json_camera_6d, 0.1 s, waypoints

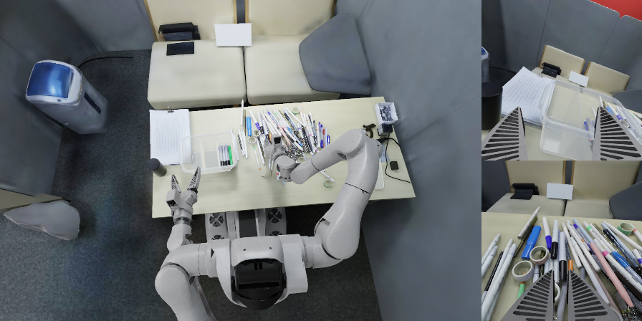R 153 -109 1314, -12 -44 89, 98 -17 5, 22. L -248 56 1108, -8 -76 65, 93 -30 -23, 119. Camera 1272, -1 -32 -95
{"right": {"position": [0.153, -0.109, 1.314], "rotation": [-0.130, -0.884, -0.449, 0.984, -0.169, 0.049], "gripper": 0.022}, "left": {"position": [-0.248, 0.056, 1.108], "rotation": [-0.368, -0.580, -0.726, 0.926, -0.297, -0.233], "gripper": 0.119}}

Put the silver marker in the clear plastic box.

{"right": {"position": [0.149, -0.119, 1.334], "rotation": [-0.127, -0.889, -0.439, 0.985, -0.165, 0.050], "gripper": 0.022}, "left": {"position": [-0.248, 0.056, 1.108], "rotation": [-0.368, -0.580, -0.726, 0.926, -0.297, -0.233], "gripper": 0.119}}
